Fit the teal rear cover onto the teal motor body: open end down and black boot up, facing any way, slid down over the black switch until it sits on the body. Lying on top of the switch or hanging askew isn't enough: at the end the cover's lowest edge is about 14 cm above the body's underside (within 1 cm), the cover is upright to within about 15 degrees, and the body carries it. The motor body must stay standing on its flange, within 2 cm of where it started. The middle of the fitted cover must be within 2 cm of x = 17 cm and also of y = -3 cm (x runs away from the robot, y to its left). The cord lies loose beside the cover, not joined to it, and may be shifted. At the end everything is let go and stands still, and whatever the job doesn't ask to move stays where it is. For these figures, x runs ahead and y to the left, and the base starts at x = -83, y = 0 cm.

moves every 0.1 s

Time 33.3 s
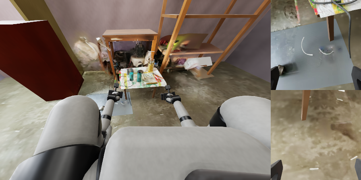C546 R584659382510567574598482503089e575605265 L451654386492563577598518496089e457605266

L505501494503503498500
L510500490506506497500
L515504481509509494500
L517505477511511493500
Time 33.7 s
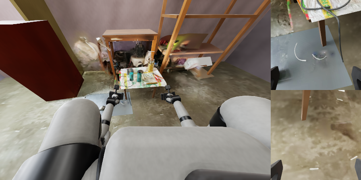C546 R584659382510567574598482503089e575605265 L456654382502556583599512489089e456607259

L518505474511512493500
L517505474511512493500
L517503475512512493500
L517503475512511493500
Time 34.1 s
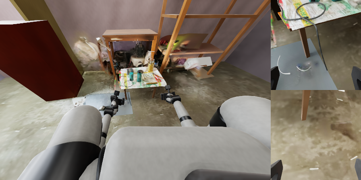C546 R584659382510567574598482503089e575605265 L463656372521540589597505475089e454609246

L518503475511511493500
L517503477511511493500
L509505484506507496500
L507505486505506497500
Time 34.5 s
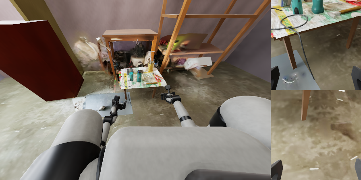C546 R584659382510567574598482503089e575605265 L469656364535526590593501464089e454610239

L508501488506506497500
L508500489506506497500
L506504489504505497500
L504502493503504498500
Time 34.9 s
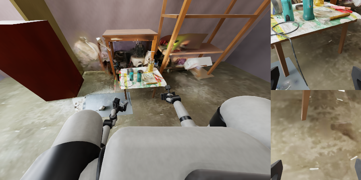C546 R584659382510567574598482503089e575605265 L472657361542518589590500457089e455610238

L503500494503503499500
L504499495504503499500
L504501493503503498500
L505502493503503498500
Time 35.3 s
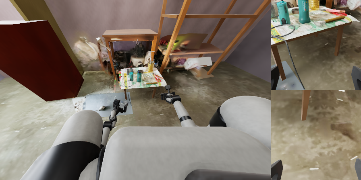C546 R584659382510567574598482503089e575605265 L473657358546513588589500454089e455610238

L505501494503503498500
L503501496
L502499499
L502499500
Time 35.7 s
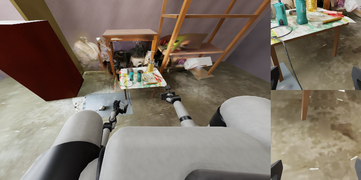C546 R584659382510567574598482503089e575605265 L474657357547512587588499452089e455610238

L502499500
L502498500
L502499500
hold
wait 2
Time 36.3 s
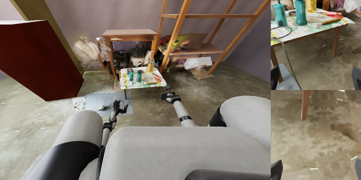C546 R584659382510567574598482503089e575605266 L474657357548511587588499452089e455610238

hold
B505500500
B510500501
B515500500
B518500500
B519500500
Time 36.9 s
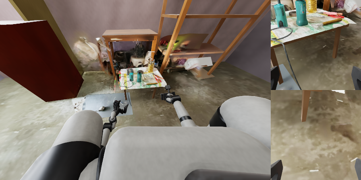C546 R584659382510567574598482503089e575605265 L474657357548511587588499452089e455610238

B519500500
B519499500
B519499500
B519499500
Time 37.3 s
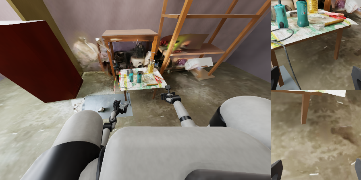C546 R584659382510567574598482503089e575605265 L474657357548511587588499452089e455610238

B519499500
B520499500
B520499500
B520499500
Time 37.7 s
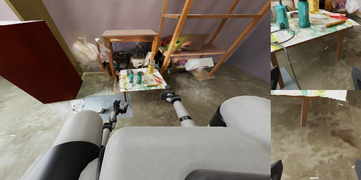C546 R584659382510567574598482503089e575605265 L474657357548511587588499452089e455610238

B519499500
B519499500
B519499500
B519499500
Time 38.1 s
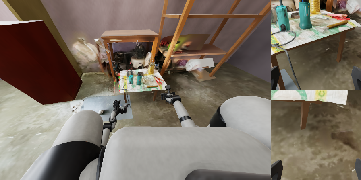C546 R584659382510567574598482503089e575605265 L474657357548511587588499452089e455610238

B520499500
B520499500
B520498500
B519498500
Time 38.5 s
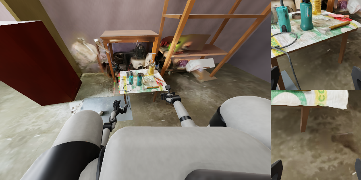C546 R584659382510567574598482503089e575605265 L474657357548511587588499452089e455610238

B519498500
B519498500
B519499500
B519499500
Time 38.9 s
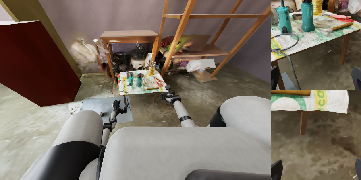C546 R584659382510567574598482503089e575605265 L474657357548511587588499452089e455610238

B519499500
B520498500
B520498500
B520498500
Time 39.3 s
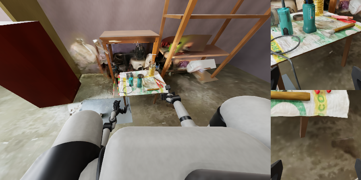C546 R584659382510567574598482503089e575605265 L474657357548511587588499452089e455610238

B520498500
B519499500
B519499500
B519499500
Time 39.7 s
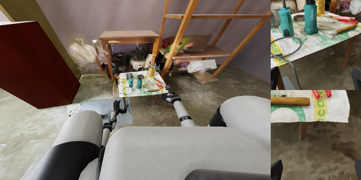C546 R584659382510567574598482503089e575605265 L474657357548511587588499452089e455610238

B519498500
B519498500
B519498500
B520498500
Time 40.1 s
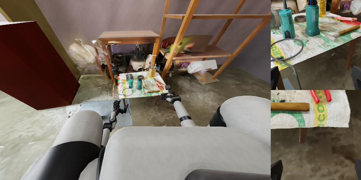C546 R584659382510567574598482503089e575605265 L474657357548511587588499452089e455610238

B520499500
B520499500
B519499500
B519499500
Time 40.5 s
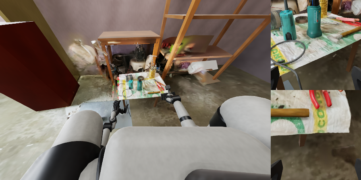C546 R584659382510567574598482503089e575605265 L474657357548511587588499452089e455610238

B519498500
B519498500
B520498500
B520498500
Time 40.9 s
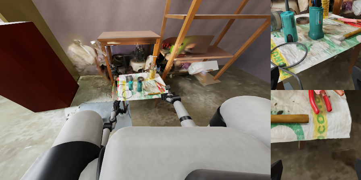C546 R584659382510567574598482503089e575605265 L474657357548511587588499452089e455610238

B520499500
B519499500
B519499500
B519498500
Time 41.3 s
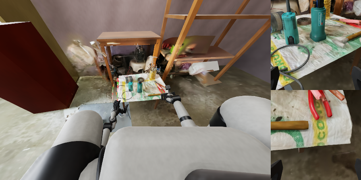C546 R584659382510567574598482503089e575605265 L474657357548511587588499452089e455610238

B519498500
B519498500
B519498500
B520499500
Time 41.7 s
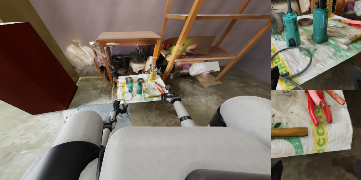C546 R584659382510567574598482503089e575605265 L474657357548511587588499452089e455610238

B520499500
B520499500
B520499500
B519498500
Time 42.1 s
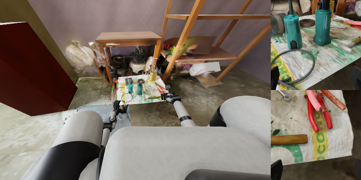C546 R584659382510567574598482503089e575605265 L474657357548511587588499452089e455610238

B519498500
B519498500
B519498500
B519499500
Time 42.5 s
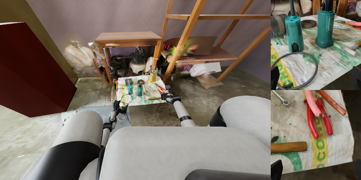C546 R584659382510567574598482503089e575605265 L474657357548511587588499452089e455610238

B519499500
B520499500
B520498500
B520498500
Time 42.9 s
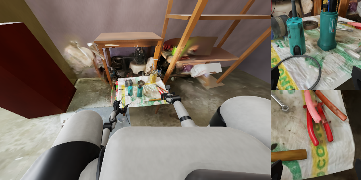C546 R584659382510567574598482503089e575605265 L474657357548511587588499452089e455610238

B520498500
B519498500
B519499500
B519499500
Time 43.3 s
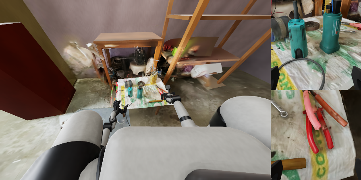C546 R584659382510567574598482503089e575605265 L474657357548511587588499452089e455610238

B519499500
B519499500
B519498500
B519498500
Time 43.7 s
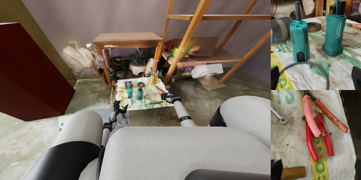C546 R584659382510567574598482503089e575605265 L474657357548511587588499452089e455610238

B520498500
B520498500
B520499500
B519499500
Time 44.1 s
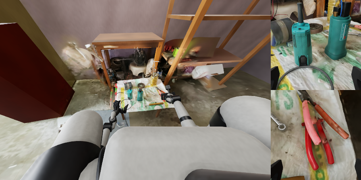C546 R584659382510567574598482503089e575605265 L474657357548511587588499452089e455610238

B519499500
B519498500
B519498500
B520498500
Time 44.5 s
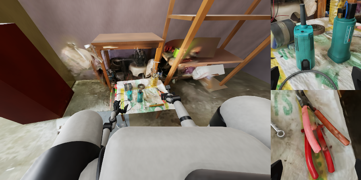C546 R584659382510567574598482503089e575605265 L474657357548511587588499452089e455610238

B520498500
B520499500
B519499500
B519499500
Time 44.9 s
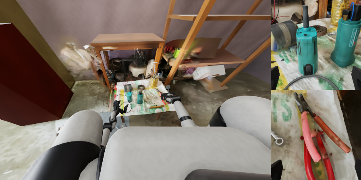C546 R584659382510567574598482503089e575605265 L474657357548511587588499452089e455610238

B519498500
B519498500
B519498500
B520498500
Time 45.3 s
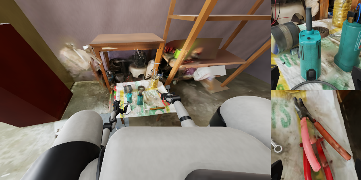C546 R584659382510567574598482503089e575605265 L474657357548511587588499452089e455610238

B520499500
B515499500
B510499500
hold
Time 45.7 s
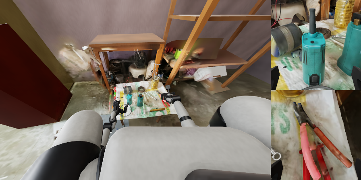C546 R584659382510567574598482503089e575605265 L474657357548511587588499452089e455610238

hold
hold
hold
L504505508498498501500
L508511515496496502500
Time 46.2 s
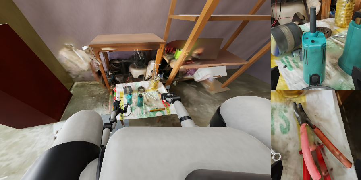C546 R584659382510567574598482503089e575605265 L474659358547513588588499453089e456610239

L512515523494493503500
L516515528493492503500
L516515530493492503500
L513513529494492502500
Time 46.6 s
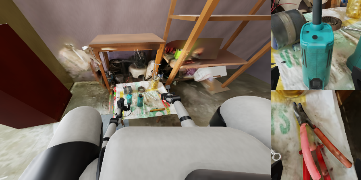C546 R584659382510567574598482503089e575605265 L479665367538523590592499461089e461611247

L508507520496495501500
L508506516496496502500
L506508515496496502500
L506508514496496502500
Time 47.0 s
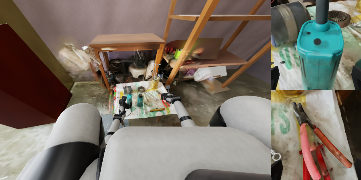C546 R584659382510567574598482503089e575605265 L481669373531529590595499468089e465611254

L507503514498497501500
L505503511498497501500
L503503509498498501500
L502503507498498501500
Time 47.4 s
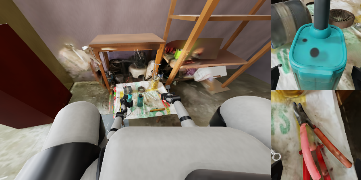C546 R584659382510567574598482503089e575605265 L483670378528532590596499471089e468610259

L502503508
L502503508498498501500
L501502507498498502500
L500500505500498501460
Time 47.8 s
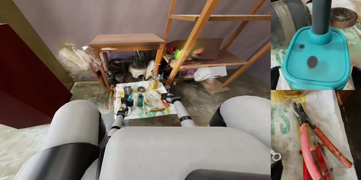C546 R584659382510567574598482503089e575605265 L485671380526535590596499473082e469609262

L499501502500499501460
L499501500500499501460
L498501500500499501460
L498501500500499501460
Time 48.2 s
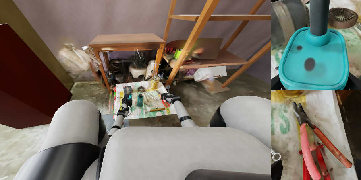C546 R584659382510567574598482503089e575605265 L485671380526535590596499473055e469609262

L499501500500499500460
hold
hold
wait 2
L500491500
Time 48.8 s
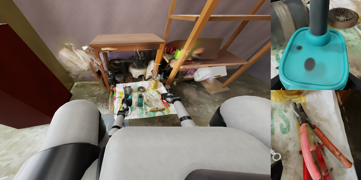C546 R584659382510567574598482503089e575605265 L485671381525535590596499474055e469609262

L500480500
L501460501
L499451500
L501445500
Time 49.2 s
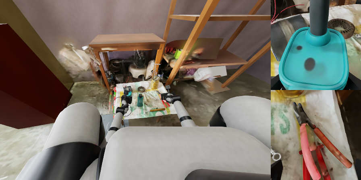C546 R584659382510567574598482503089e575605265 L485659381524535590597499474055e467611256

L503446500
L506447499
L507448498
L514448497
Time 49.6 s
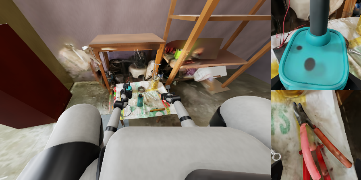C546 R584659382510567574598482503089e575605265 L485639381524535590597500475055e463611252

L520449497
L529460495
L532471495
L529479496
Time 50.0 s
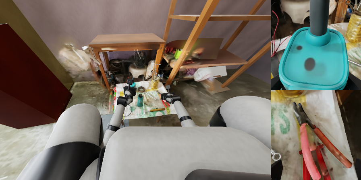C546 R584659382510567574598482503089e575605265 L496626378525537590596499474055e464611252

L528483498
L527487498
L527492497
L521495498e519502499
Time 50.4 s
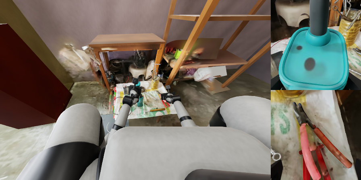C546 R584659382510567574598482503089e575605265 L506622377524535590597500474055e469611253

L512497499e518503498
L514497498
L514499497
L513499498
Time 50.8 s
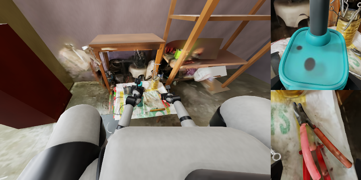C546 R584659382510567574598482503089e575605265 L510622376525535590597500474055e473612252

L510499499e513501497
L508498499e514501496
L511498498
L512499498
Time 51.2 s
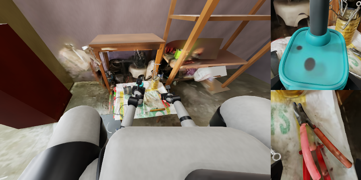C546 R584659382510567574598482503089e575605265 L513623376524536590597500475055e477612251

L509498499
L505496500
L502496500e506501498
L502496500e506501498
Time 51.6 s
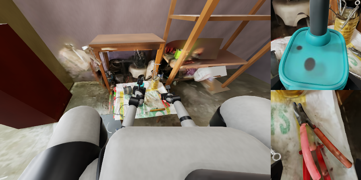C546 R584659382510567574598482503089e575605265 L514624375524536590597501474055e478612251

L503496500
L502496501
L502496501
L501497500
